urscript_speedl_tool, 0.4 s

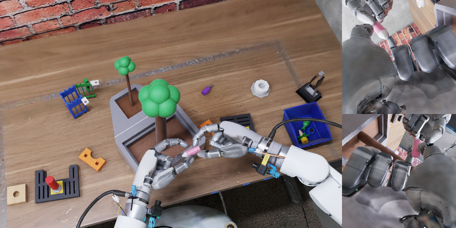R 67 885 350, -89 24 -40, 31 -34 -89, 12, tips -52 -155 227, -52 -175 228, -26 -148 133, -5 -150 127, 11 -158 120. L 44 891 345, 96 8 28, -29 34 90, 32, tips -74 147 217, -73 188 217, -34 149 119, -15 153 120, 4 157 115. Camera 1112, 0 89 46, 100 0 0

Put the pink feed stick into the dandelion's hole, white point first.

speedl(in_tool([0.000, 0.001, -0.019, 0.00, 0.00, 0.00]), a=5) # right
rq_move(255) # right
set_thumb([0.000, 0.000, 0.000]) # right
set_index([0.000, 0.000, 0.000]) # right
set_middle([0.000, 0.000, 0.000]) # right
set_ring([0.000, 0.000, 0.000]) # right
set_little([0.000, 0.000, 0.000]) # right
speedl(in_tool([0.006, -0.001, -0.021, 0.00, 0.00, 0.00]), a=5) # left
rq_move(145) # left
set_thumb([-0.003, -0.005, 0.001]) # left
set_index([-0.003, 0.006, 0.001]) # left
set_middle([0.000, 0.000, 0.000]) # left
set_ring([0.000, 0.000, 0.000]) # left
set_little([0.000, 0.000, 0.000]) # left
